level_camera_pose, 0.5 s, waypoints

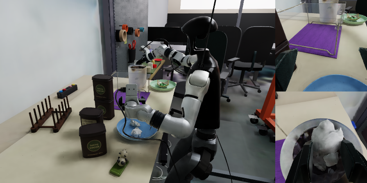R 3 326 1323, -75 52 42, 49 0 87, 35. L -27 367 806, 1 16 99, 100 0 -1, 85. Camera 506, 0 38 92, 100 0 0
R501581581425552542549500587035 L493592452501516599600500499085

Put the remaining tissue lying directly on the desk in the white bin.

R500581580425551542548500588057
